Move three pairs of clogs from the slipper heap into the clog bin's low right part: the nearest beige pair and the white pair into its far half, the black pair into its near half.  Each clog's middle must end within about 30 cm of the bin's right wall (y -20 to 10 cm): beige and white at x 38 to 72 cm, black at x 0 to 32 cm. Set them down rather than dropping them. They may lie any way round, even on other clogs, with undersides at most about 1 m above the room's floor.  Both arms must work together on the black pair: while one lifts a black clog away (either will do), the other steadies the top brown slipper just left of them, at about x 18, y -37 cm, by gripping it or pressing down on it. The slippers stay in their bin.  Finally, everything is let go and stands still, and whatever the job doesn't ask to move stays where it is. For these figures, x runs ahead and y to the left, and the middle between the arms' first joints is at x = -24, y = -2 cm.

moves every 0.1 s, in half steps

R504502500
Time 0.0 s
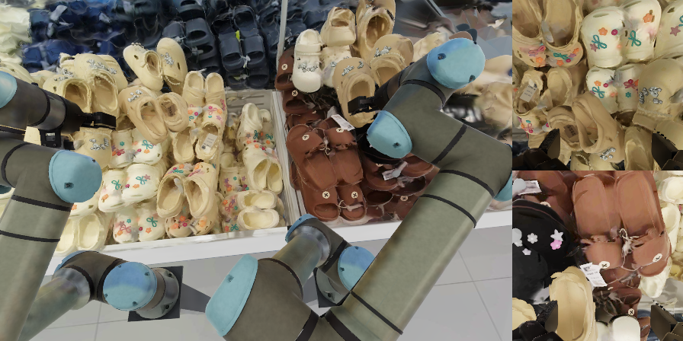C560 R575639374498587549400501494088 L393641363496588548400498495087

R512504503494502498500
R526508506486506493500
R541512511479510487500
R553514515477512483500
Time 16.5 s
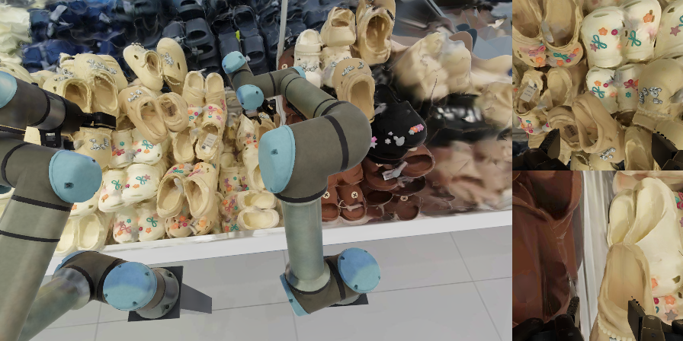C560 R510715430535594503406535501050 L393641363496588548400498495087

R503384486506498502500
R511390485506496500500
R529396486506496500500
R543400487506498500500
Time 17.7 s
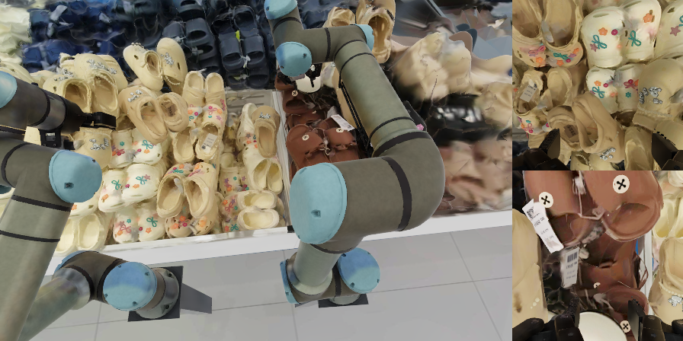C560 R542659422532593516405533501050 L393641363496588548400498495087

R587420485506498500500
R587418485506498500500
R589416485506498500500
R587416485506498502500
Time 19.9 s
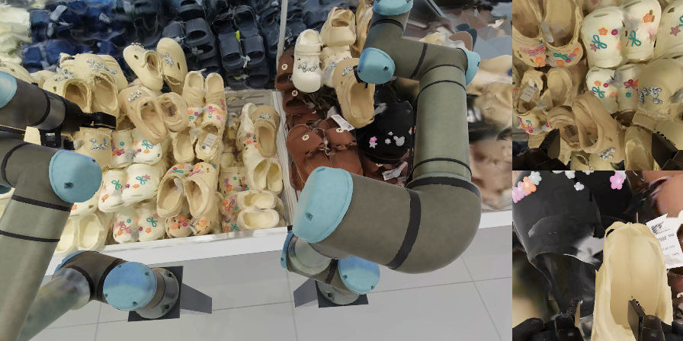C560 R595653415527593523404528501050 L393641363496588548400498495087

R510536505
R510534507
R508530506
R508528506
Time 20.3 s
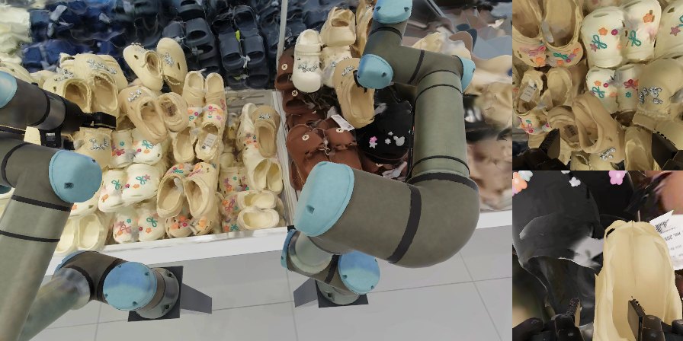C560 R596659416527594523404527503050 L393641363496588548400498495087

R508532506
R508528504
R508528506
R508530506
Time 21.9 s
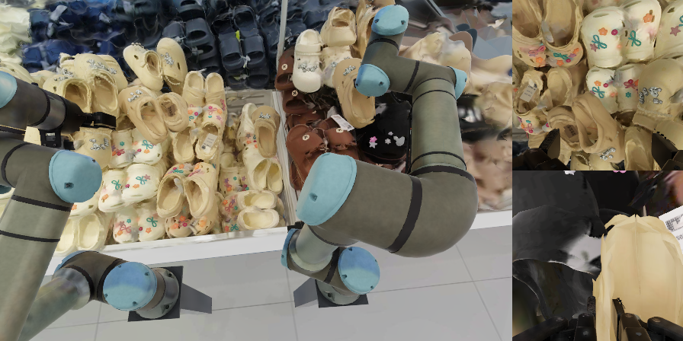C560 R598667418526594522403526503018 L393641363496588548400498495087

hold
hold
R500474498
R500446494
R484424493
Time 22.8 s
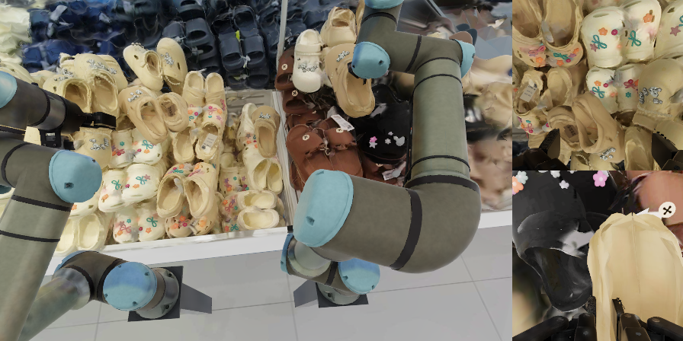C560 R586648416527593524404527503017 L393641363496588548400498495087

R400432490508500496490
R398432490508500496490
R398430490508500498490
R398430490508500498490
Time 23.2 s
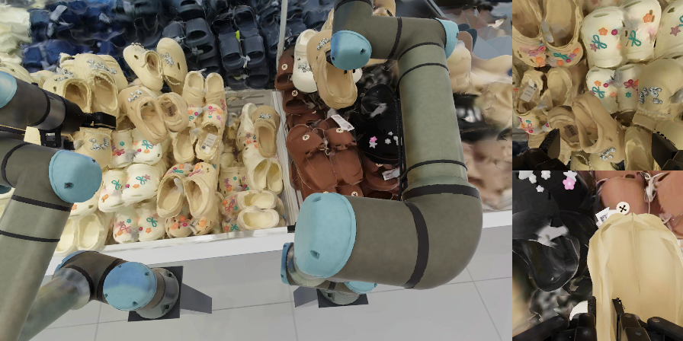C560 R570638414528592528404528504017 L393641363496588548400498495087

R400432490508500498490
R398432492508502496490
R398436492506502498490
R398434492506500498490
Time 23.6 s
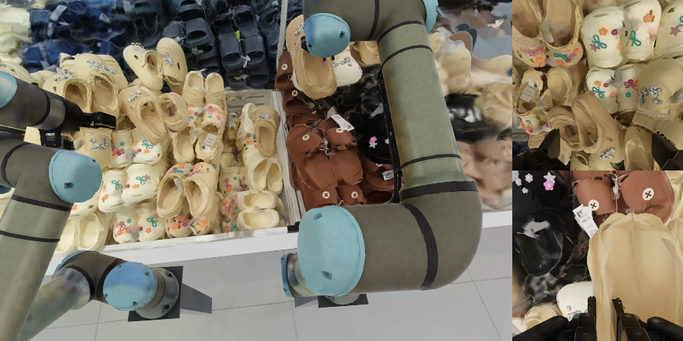C560 R549623413530590532405529507017 L393641363496588548400498495087

R400436492506500498490
R398436492508500496490
R398436492508500496490
R436460494
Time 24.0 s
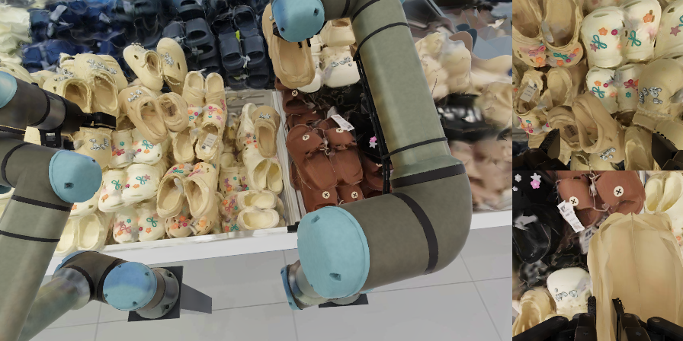C560 R532613411531588536405530508017 L393641363496588548400498495087

R474484498
hold
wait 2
R498510508
R484542529
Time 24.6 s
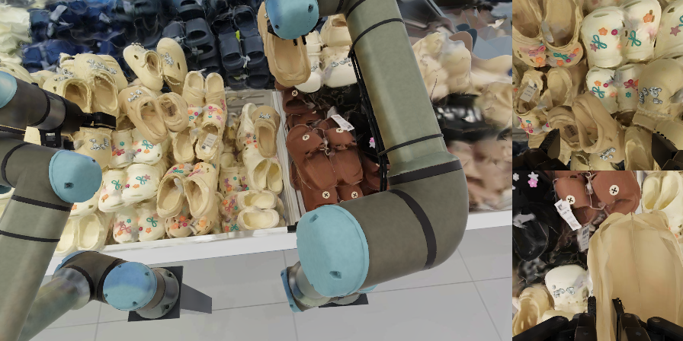C560 R529611411531587537405531508017 L393641363496588548400498495087

R465590556498498500490
R443640579496498498490
R429682588496496496490
R419718583496496496490
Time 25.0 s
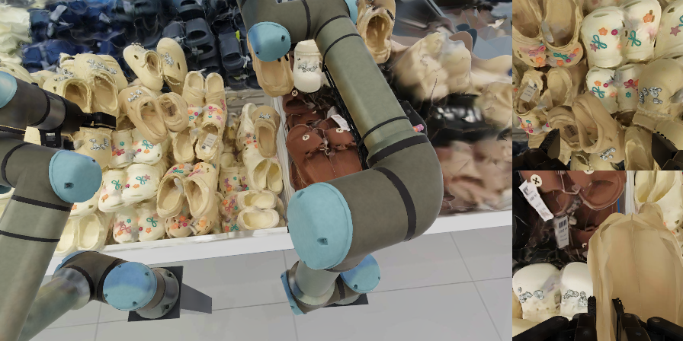C560 R518639426532588536405532506017 L393641363496588548400498495087

R416746567496496496490
R415762547496496494490
R421766521496496494490
R430760494498494494490
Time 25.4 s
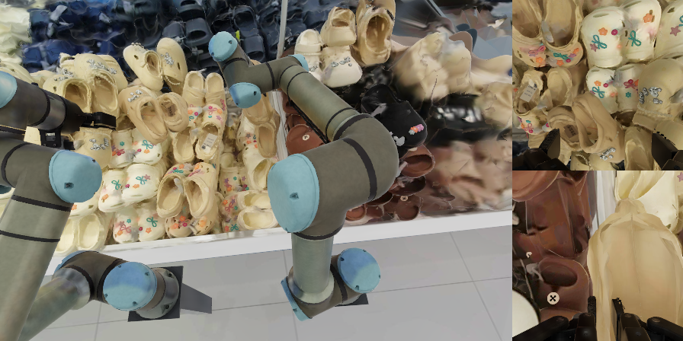C560 R504687434534587535406535503017 L393641363496588548400498495087

R446742471498496496490
R458714457498496494490
R471674454
R481630457498496496490
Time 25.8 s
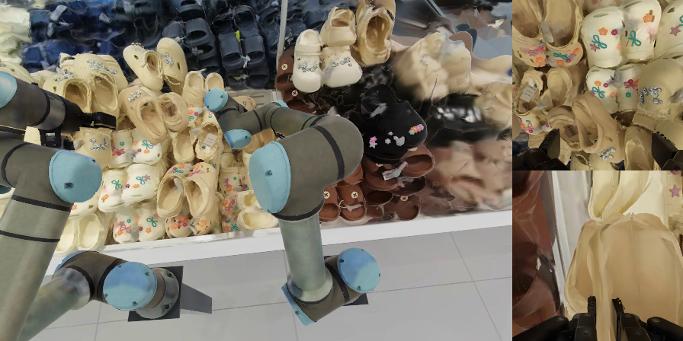C560 R496724427536587535407538500017 L393641363496588548400498495087

R490578469
R495536486
R498508498
hold
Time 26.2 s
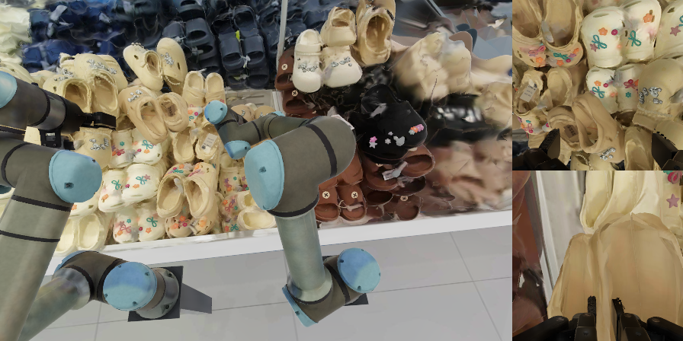C560 R496731424536586535408538499017 L393641363496588548400498495087

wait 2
R498502500
R498504500
R500506500
R500506500
R500506500
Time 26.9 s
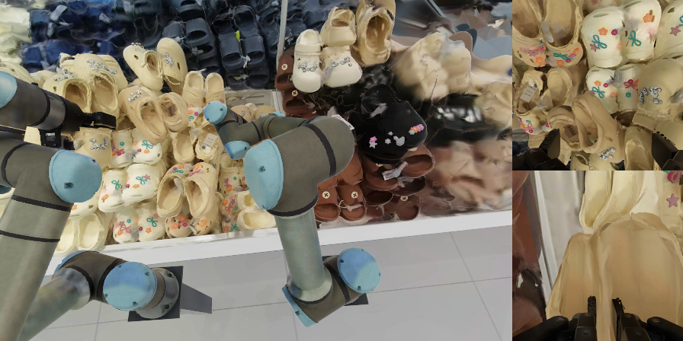C560 R495732424536586535408538499017 L393641363496588548400498495087

R502508498
R502506500
R502506500
R502506500
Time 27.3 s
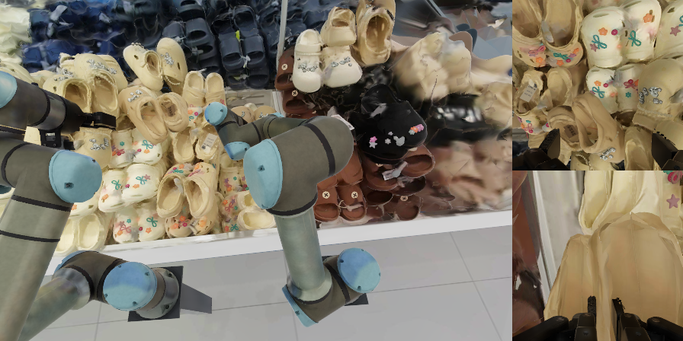C560 R495733424536586535408539499017 L393641363496588548400498495087

R502506500
R502508500
R502508500
R502506500
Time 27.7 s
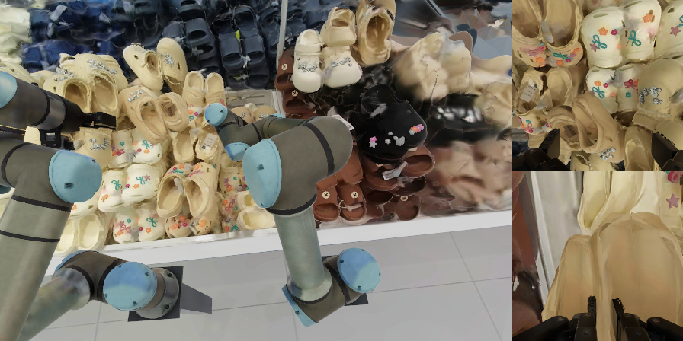C560 R495734424536586535408538499017 L393641363496588548400498495087

R504504500
R502506500
R502506500
R502508500
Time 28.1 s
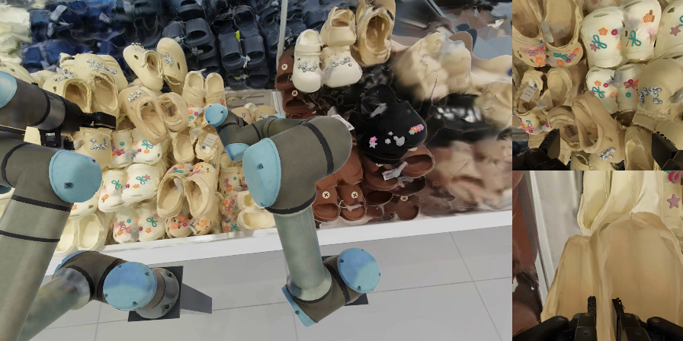C560 R496735424536586535408539499017 L393641363496588548400498495087

R502506500
R502508498
R502508498
R502508498
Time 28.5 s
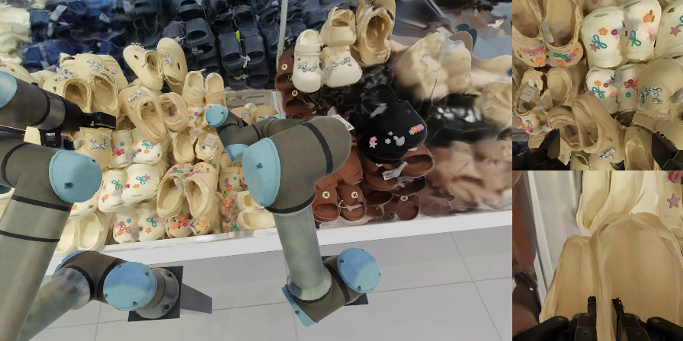C560 R496736424536586535408538499017 L393641363496588548400498495087

R500508500
R500508500
R500508500
R500506500
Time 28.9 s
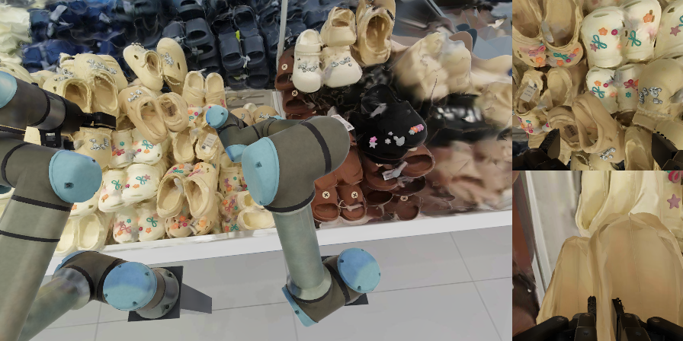C560 R496737424536586535408539499017 L393641363496588548400498495087

R502506498
R502506498
R500506498
R500508500
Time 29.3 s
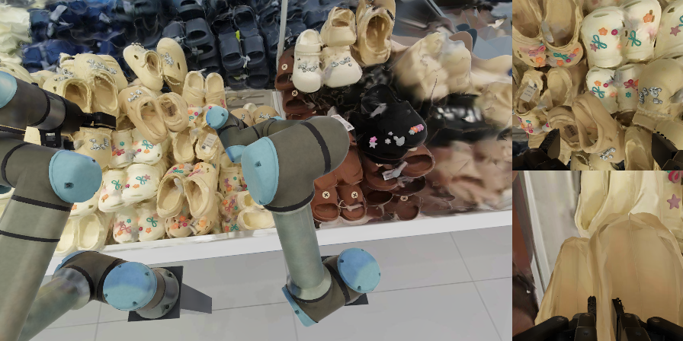C560 R496738424536586535408539499017 L393641363496588548400498495087

R500508500
R500506500
R500506500
R500504500
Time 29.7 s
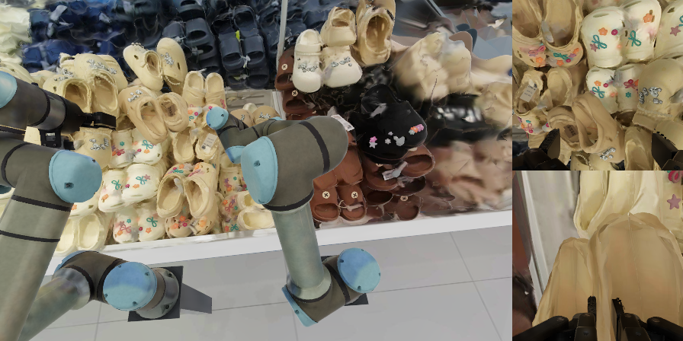C560 R496739424536586535408539499017 L393641363496588548400498495087

R500506498
R502506498
R500508498
R500508498
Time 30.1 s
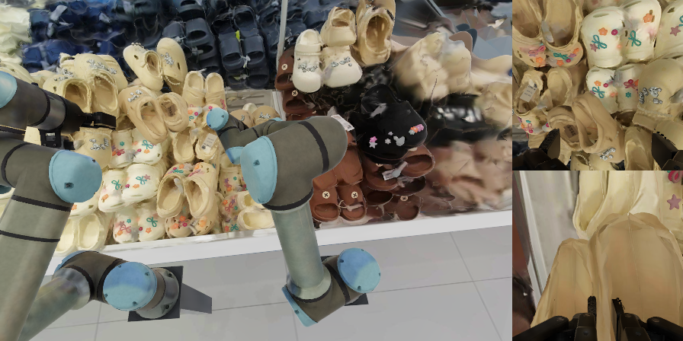C560 R496739424536586535408539499017 L393641363496588548400498495087

R500508500
R500506500
R500506500
R500506500
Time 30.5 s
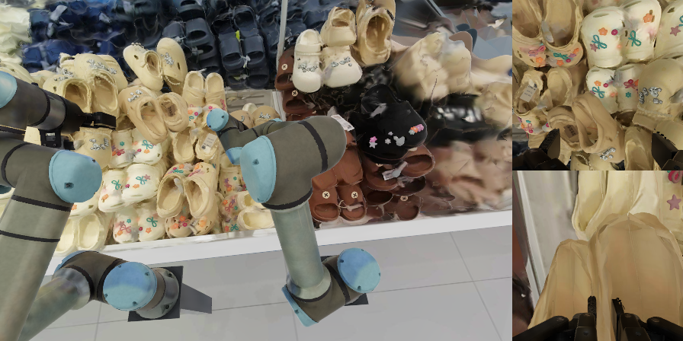C560 R496740424536586535408539499017 L393641363496588548400498495087

R500506498
R500506498
R500506498
R500508498
